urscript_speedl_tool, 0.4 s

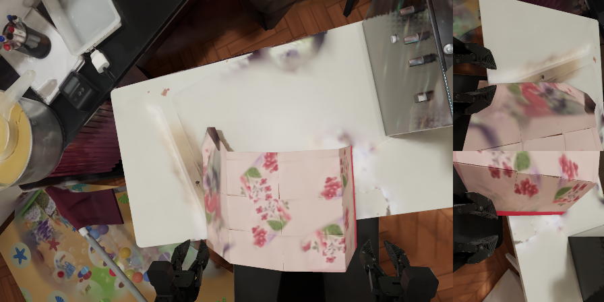R 174 824 -232, -10 87 48, 99 11 0, 34. L -298 825 -265, -4 87 49, 100 0 9, 34. Camera 884, -24 97 -1, 97 24 0

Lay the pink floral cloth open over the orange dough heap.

speedl(in_tool([0.082, 0.027, -0.155, 0.25, -0.16, -0.01]), a=5) # right
rq_move(102) # right
speedl(in_tool([0.111, -0.057, -0.143, -0.30, -0.13, -0.01]), a=5) # left
rq_move(102) # left
